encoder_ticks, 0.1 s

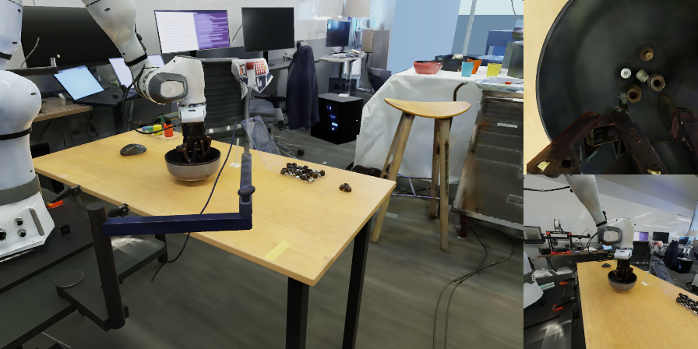R joints 11 17 -22 -137 13 153 67, 493 -104 44, 1 0 -100, 100 2 1, 32. Camera -316 -940 501, 75 53 -39, 58 -81 0
2175,2246,1802,492,2201,3794,2810,32

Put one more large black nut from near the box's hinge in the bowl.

2188,2167,1757,533,2127,3675,2862,32
